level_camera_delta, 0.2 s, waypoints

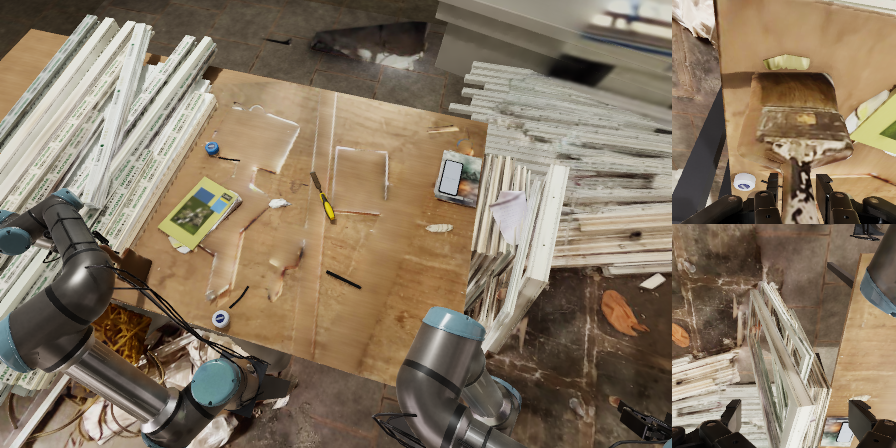R 641 836 -35, 12 88 47, -97 0 25, 88. L -767 1152 417, 65 76 -8, 13 -1 99, 35. Camera 1358, 0 90 43, 100 0 0

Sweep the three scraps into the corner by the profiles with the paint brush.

L475501504500500500465
